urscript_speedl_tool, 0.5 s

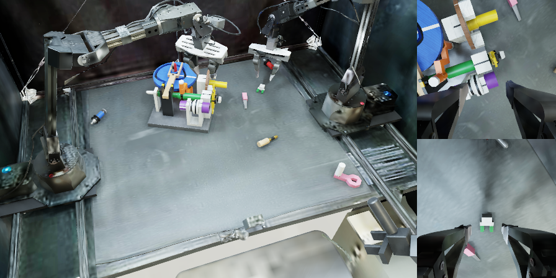R 208 817 1057, -10 97 -23, 92 1 -38, 42. L -14 653 861, 13 97 19, 88 -3 -47, 44. Camera 864, 0 74 67, 100 0 0

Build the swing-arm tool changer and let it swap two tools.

speedl(in_tool([0.000, 0.000, 0.000, 0.00, 0.00, 0.00]), a=5) # right
rq_move(78) # right
speedl(in_tool([-0.007, 0.105, 0.002, -0.06, 0.08, 0.25]), a=5) # left
rq_move(71) # left
